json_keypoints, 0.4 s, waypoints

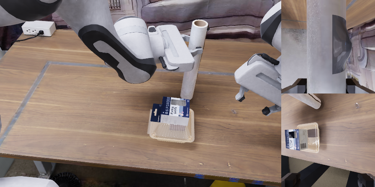R 402 -244 207, -8 46 -88, -5 -89 -46, 76. L 605 -92 247, 29 -96 0, 96 29 3, 45. Camera -114 9 717, 71 7 -70, 10 -99 1
{"right": {"points": [411.8, -299.1, 313.0, 404.4, -201.0, 229.1, 399.8, -286.5, 184.9]}, "left": {"points": [569.1, 22.5, 246.6, 635.8, -82.5, 247.9, 573.3, -101.9, 246.1]}}

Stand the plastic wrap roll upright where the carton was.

{"right": {"points": [411.7, -299.2, 313.2, 404.2, -200.3, 229.7, 399.5, -287.3, 184.7]}, "left": {"points": [566.5, 18.7, 236.0, 625.9, -89.4, 240.4, 570.0, -104.6, 238.6]}}
